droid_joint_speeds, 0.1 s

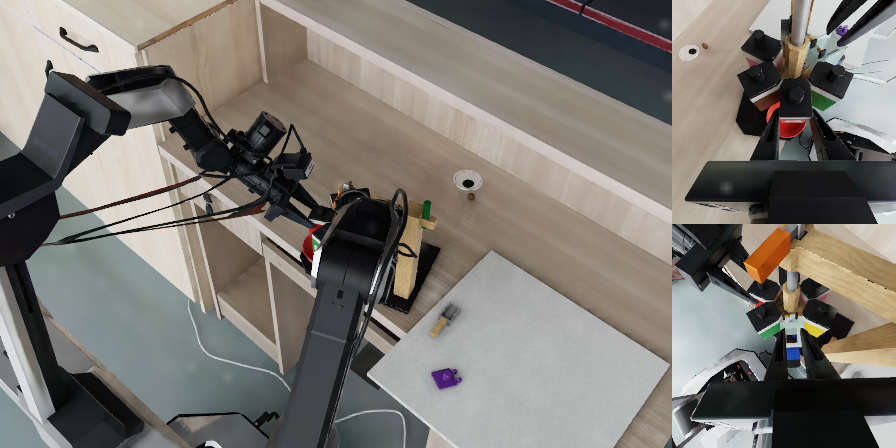R joints 23 130 -58 -40 20 -20, 445 -78 165, 51 64 -58, 78 -63 0, 17. L joints -24 142 -81 -22 -33 31, 459 28 135, 30 -76 -57, -93 -38 2, 34. Camera -151 -547 1073, 50 43 -75, 65 -76 0

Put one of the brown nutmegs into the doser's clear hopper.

[0.03, -0.38, 0.27, 0.14, -0.14, 0.11, 0.84, 0.00, 0.00, 0.00, 0.01, 0.00, 0.00, 0.55]
